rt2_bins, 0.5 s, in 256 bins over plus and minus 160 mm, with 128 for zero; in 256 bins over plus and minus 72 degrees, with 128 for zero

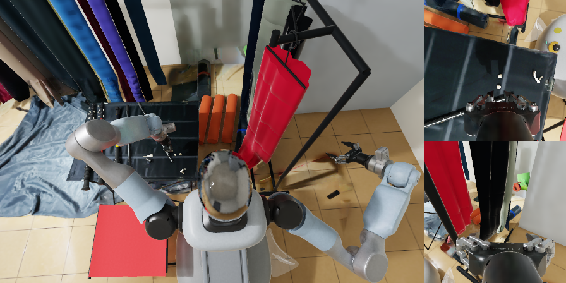R 306 -568 220, 70 39 -60, 49 -87 0, 104. L 428 244 65, 1 -14 -99, -99 -16 1, 24. Camera -133 29 1232, 46 -1 -89, -7 -100 -2

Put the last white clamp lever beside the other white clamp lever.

0 128 128 128 128 128 128 0 127 218 147 128 128 118 195
